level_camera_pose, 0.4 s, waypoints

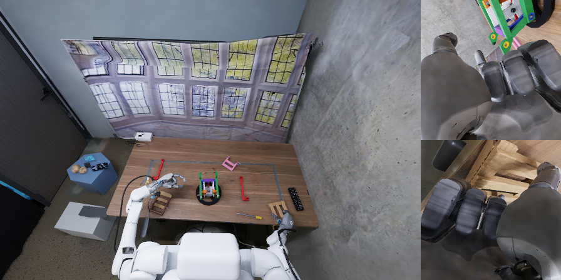R 485 1260 411, -10 87 48, -98 0 -20, 71, tips -63 -129 234, -59 -212 234, -23 -147 130, -4 -151 127, 16 -156 123. L -160 1071 539, 91 27 -32, 23 32 92, 37, tips -71 143 224, -69 188 224, -30 149 127, -9 149 125, 11 154 120. Camera 1293, 1 76 65, 100 -1 0
R621815353490587548402500480071t500500500i500500500m500500500r500500500l500500500 L460768385591527468523532592037t500500500i500500500m500500500r500500500l500500500

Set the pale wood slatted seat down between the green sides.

R620818354489587548402499480073t500499500 L460768385591527468523533592040
